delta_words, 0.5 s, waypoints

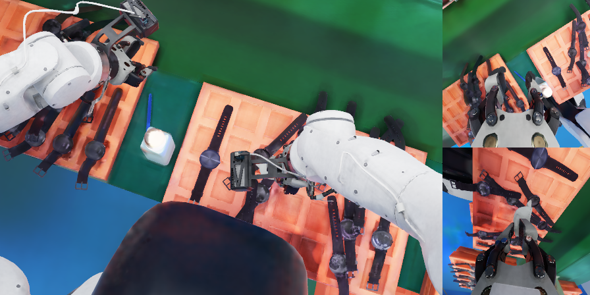R 113 1056 189, -24 97 0, -1 0 100, 9. L -152 996 400, 44 81 39, 65 0 -76, 39. Camera 1218, 0 97 22, 100 0 0

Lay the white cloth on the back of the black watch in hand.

R left 96 down 21 away 135 cw 28 tipleft 1 close 9 L right 0 tipaway 0 open 1
